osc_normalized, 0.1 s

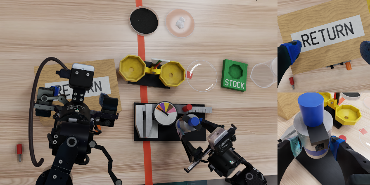R 231 -79 92, 73 57 -38, 62 -79 0, 40. L 297 187 152, 56 -9 -82, -15 -99 0, 90. Camera 152 207 873, 20 -20 -96, -4 -98 20

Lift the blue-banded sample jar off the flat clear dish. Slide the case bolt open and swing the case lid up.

[0.000, 0.000, 0.000, 0.000, 0.000, 0.000, 1.00, -0.062, -0.032, 0.003, 0.001, -0.026, 0.038, -0.10]
